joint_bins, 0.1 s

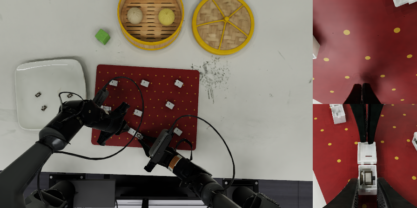R joints 62 110 -25 4 -49 -1, 182 41 22, 42 74 -52, 87 -50 0, 15. L joints -25 102 -51 -34 51 -58, 218 103 26, -22 -38 -90, 86 -52 1, 0. Camera 267 6 696, 5 0 -100, 3 -100 1

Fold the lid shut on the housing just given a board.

128 127 128 128 129 128 0 128 128 128 128 128 128 0
